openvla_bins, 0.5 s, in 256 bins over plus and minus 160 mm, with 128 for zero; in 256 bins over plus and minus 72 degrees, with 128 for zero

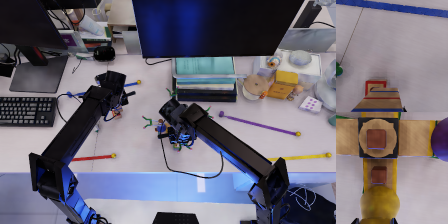R 47 91 863, -2 27 96, 98 -17 7, 23. L -208 -45 916, -16 -5 99, 94 -32 13, 31. Camera 945, -3 -43 -90

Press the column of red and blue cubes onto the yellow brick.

150 116 133 126 106 81 24 114 133 137 128 128 128 53
